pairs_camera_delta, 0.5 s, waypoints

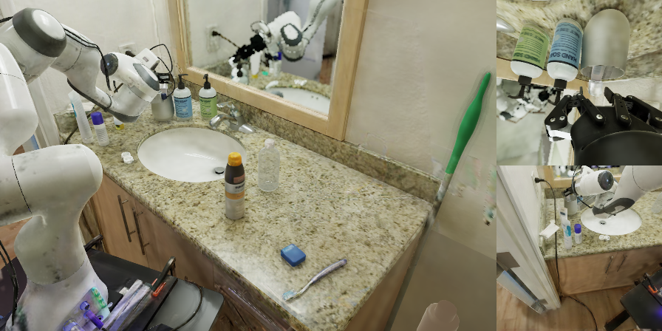R -332 -328 1389, 24 -7 97, -97 -1 24, 56. Camera 650, 0 -83 -56

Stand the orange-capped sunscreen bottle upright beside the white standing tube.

position x=+0 y=+1 z=-55 rotation rx=-1.6 ry=+0.5 rz=+0.8 grip=+1
